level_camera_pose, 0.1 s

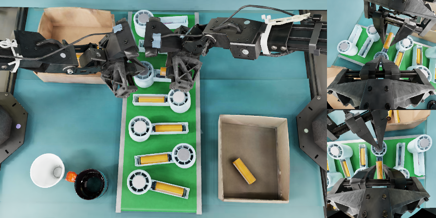R 9 688 300, -42 91 2, 8 1 100, 21. L -66 684 304, 64 73 22, 33 -1 -94, 0. Camera 781, -1 96 27, 100 1 0
R502672325458591502508501600021 L484671326564573522533499406000

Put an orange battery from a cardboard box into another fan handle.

R502674325457590503509501600000 L483673326562575521533499406000
